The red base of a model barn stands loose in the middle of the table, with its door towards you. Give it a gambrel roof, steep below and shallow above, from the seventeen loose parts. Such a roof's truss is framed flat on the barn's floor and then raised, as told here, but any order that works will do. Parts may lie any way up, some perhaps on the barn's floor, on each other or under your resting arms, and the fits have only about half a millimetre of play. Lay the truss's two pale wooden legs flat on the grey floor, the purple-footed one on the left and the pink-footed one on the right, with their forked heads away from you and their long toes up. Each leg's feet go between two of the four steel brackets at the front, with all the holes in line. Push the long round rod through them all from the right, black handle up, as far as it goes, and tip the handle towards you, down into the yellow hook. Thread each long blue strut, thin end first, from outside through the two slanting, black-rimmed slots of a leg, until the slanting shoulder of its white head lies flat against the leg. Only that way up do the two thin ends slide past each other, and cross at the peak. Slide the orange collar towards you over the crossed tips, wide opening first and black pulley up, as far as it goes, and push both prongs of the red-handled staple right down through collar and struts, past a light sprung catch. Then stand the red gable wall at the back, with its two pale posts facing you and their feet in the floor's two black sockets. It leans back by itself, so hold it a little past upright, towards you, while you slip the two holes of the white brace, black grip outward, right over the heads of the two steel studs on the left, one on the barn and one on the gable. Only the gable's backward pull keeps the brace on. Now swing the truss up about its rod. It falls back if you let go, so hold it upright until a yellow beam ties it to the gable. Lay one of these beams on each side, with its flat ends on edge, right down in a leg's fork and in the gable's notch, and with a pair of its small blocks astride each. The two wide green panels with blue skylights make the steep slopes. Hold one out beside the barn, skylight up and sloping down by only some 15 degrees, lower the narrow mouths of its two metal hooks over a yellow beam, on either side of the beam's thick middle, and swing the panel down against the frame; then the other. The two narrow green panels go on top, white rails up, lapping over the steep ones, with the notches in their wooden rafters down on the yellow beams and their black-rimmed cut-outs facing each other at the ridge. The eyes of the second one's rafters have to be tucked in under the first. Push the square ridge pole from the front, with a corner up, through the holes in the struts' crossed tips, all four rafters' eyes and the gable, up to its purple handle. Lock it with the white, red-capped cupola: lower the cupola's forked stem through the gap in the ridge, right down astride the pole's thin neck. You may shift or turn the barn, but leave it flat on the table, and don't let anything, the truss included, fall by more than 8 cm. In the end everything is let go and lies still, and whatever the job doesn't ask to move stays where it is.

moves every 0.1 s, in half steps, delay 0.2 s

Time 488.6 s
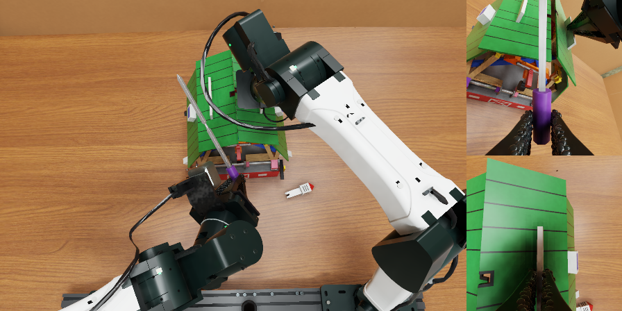C569 R513637336496585552600501507005 L501640292525544586579440508016

R506514502
R506512502
R504512499
R504510499
R503508499
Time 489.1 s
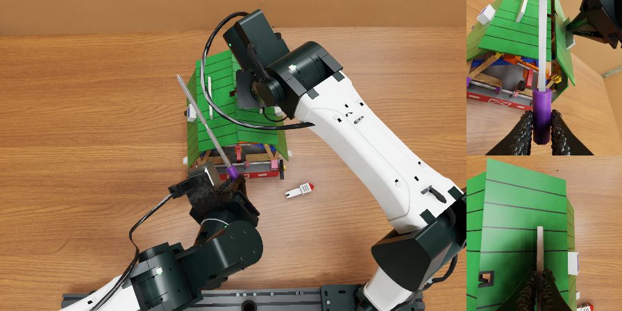C569 R513637337496585552600501506005 L501640292525544586579440508016

R503504499
hold
hold
hold
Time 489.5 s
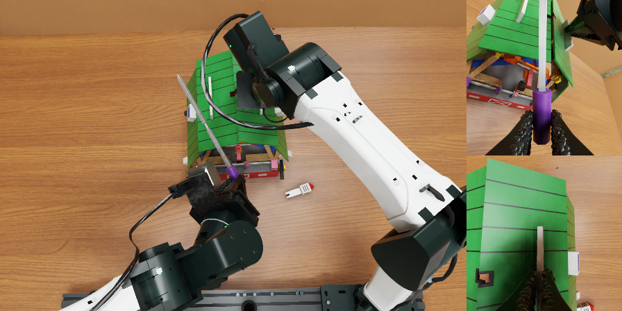C569 R513638337496586551600501506005 L501640292525544586579440508016

hold
R504500501
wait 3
R502498501499500502496
R504500501
hold
hold
R500498500
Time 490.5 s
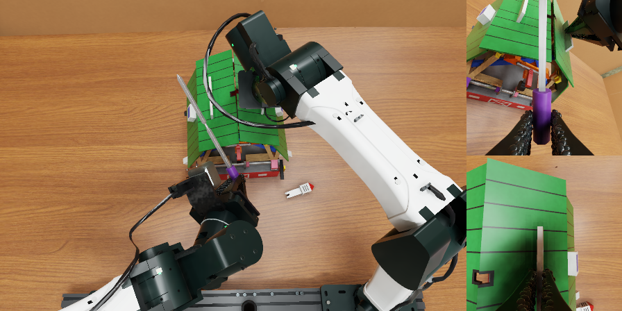C569 R513639337496586551600501506005 L501640292525544586579440508016

hold
R500500500
hold
hold
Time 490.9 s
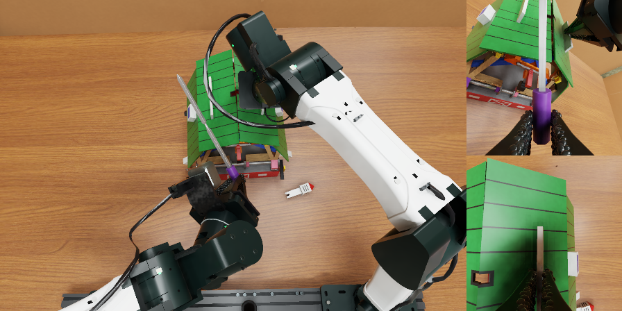C569 R513639337496586550600502506005 L501640292525544586579440508016

R501498498
hold
R503500499
hold
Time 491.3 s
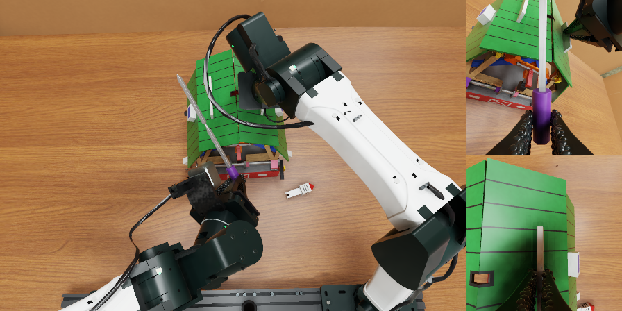C569 R513640337496586551600502506005 L501640292525544586579440508016

hold
R501500498
hold
hold
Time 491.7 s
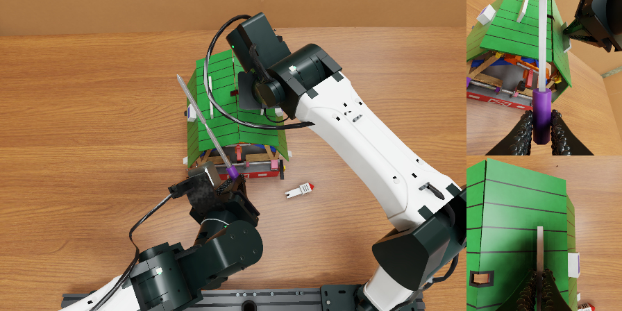C569 R513640337495586551600502506005 L501640292525544586579440508016

hold
hold
R501500498500500500515
R501500498500500500515
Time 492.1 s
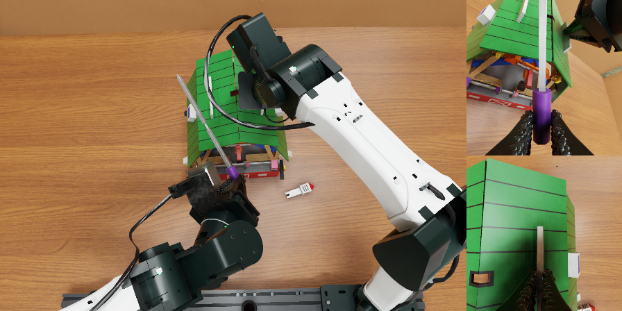C569 R513640337495586551600502506005 L501640292525544586579440508016

R500498500500500500511
R499494502
R499494502
R499494502
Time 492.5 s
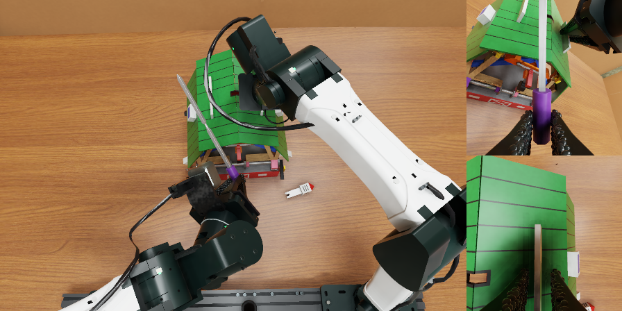C569 R514641337496586550600501506018 L501640292525544586579440508016

R497474490 L507500492494510500490
R497456480504500501500 L513500481486522497490
R496434469505504504500 L517496464478534496490
R496418463506506506500 L517488453474540495490
R494416456512516519500 L516480442472546494490
R493424453519524530500 L514476435473548493490
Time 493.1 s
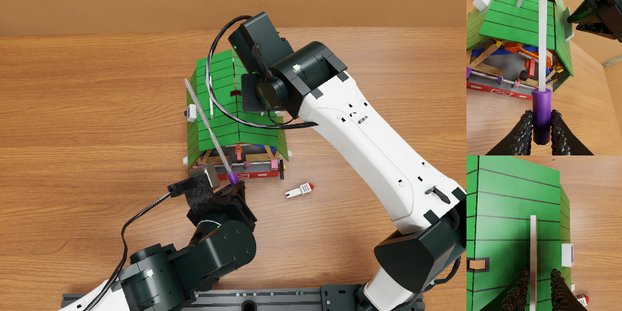C569 R516636333498588547600500505019 L501642287534553578580440506016

R498444446519528536500 L511476427473548493490
R502466446516530538500 L508474422472548490490
R504484446512530538540 L504472417472548490490
R506492447509530539540 L501468411472548488490
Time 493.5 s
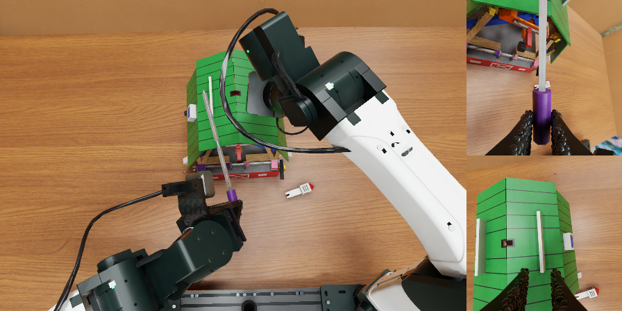C569 R516624326488580558598518496019 L499640277549564559579439500016

R507496450507528541520 L496466408473548486490
R507498450507526541500 L493466406474546484490
R503502463504520531500 L500470428481536487490
R503506461502518530500 L496468428484534486490
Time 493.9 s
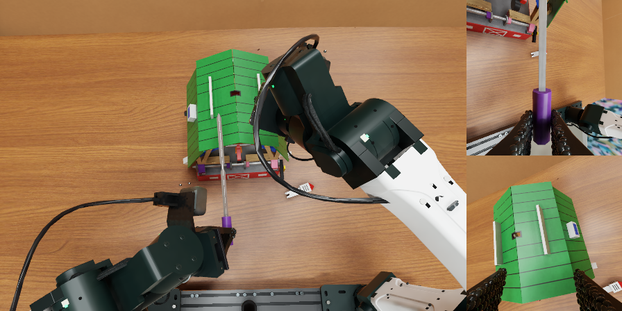C569 R518622318480572567591539486059 L496637263562569538576435495016

R503510461503520535500 L485474423481534489490
R502512465501516528500 L486474438485528488490
R504510463502516530500 L495484449489522490490
R506516460503518535500 L494502456487518493490
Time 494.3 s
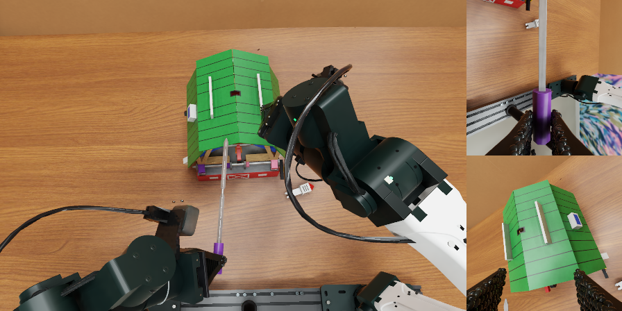C569 R520622312474566571582554480059 L493634253569569522572431492016

R510526453501518540500 L497518467489512496490
R513524452501520545500 L503534480490508499490
R514530454499518546500 L510548491490502505490
R512536455496518547500 L516546497488498504490
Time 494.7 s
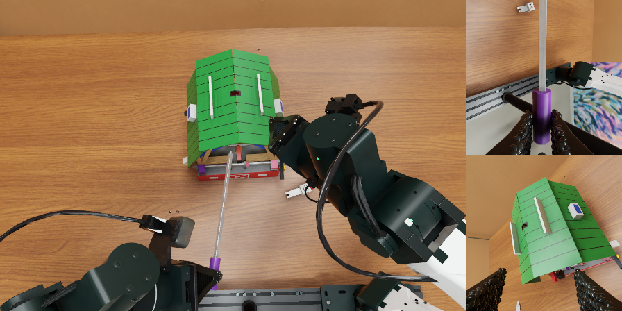C569 R522624306467556576568570478059 L492635249572567516569428491016

R511540457496516547500 L518542504490494505490
R509544457493514549500 L518542510490490505490
R513548462494514547500 L518538515494486506490
R514548467494514547500 L519534519497484508490
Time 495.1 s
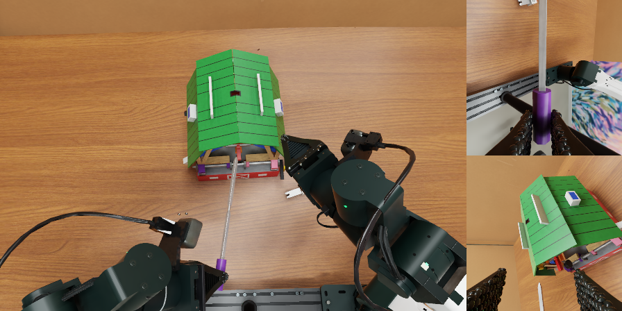C569 R525628298460544580545586475059 L495639249573567515568427495016

R505556468494514540500 L517530523499484508490
R494562468494514534500 L516532527499482508490
R475566470493512519500 L517532525499484508490
R468560476493512508500 L515532522499484508490
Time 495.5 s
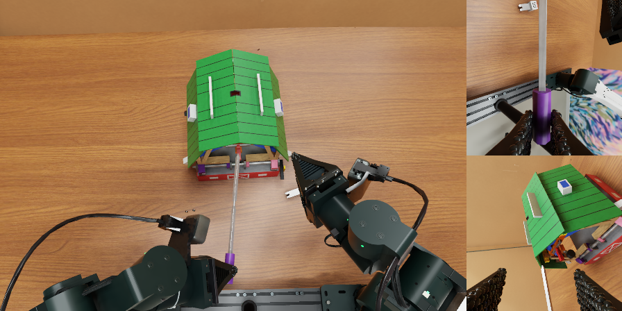C569 R525635291453531583520595476059 L499642253572567521568427499016

R475548487494512500500 L510530519499488508490
R480544491494510498500 L507528515500488506490
R481536489496504499500 L506526513502490507490
R477534486 L507524511500492506490
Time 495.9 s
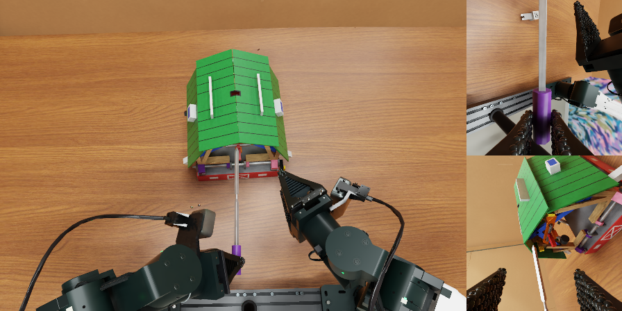C569 R520640289454531583517595474059 L502643255570567525569427502016

R479532486497500497500 L505524510500492506490
R483530488498500495500 L505524510500494506490
R488528492 L502524505500496506490
R492524493 L506524506500496506490
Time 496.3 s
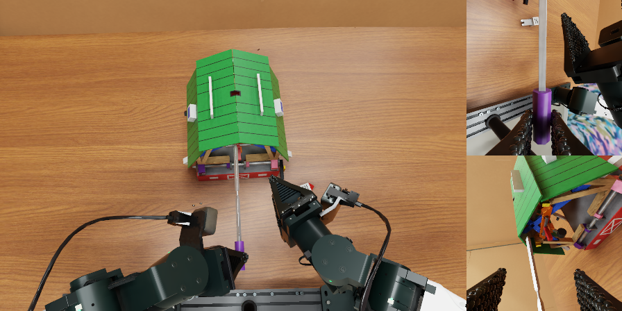C569 R517642287452531582517595475059 L503643257569566528568427504016

R495520496 L511524506500496506490
R497518497 L513524507500496506490
R497518497 L511526506500496506490
R497518497 L505524504500498506490
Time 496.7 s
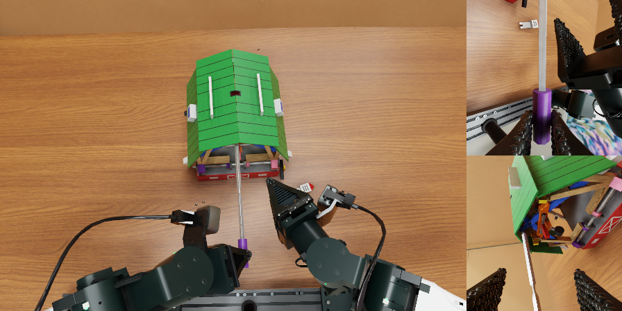C569 R516643286453531583518595475059 L505644258569566530568427504016

R497518497 L501522503500498506490
R497514497 L499522502498498506490
R499508497 L500520500
L498520499498500506490
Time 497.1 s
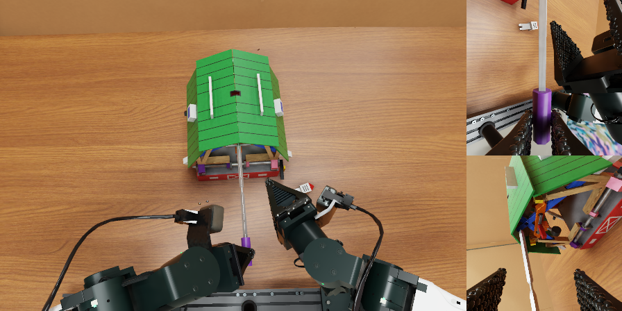C569 R516645286454532582519595474059 L506644258569566531568427504016

L498520499498500506490
L498516499
L500510500
hold
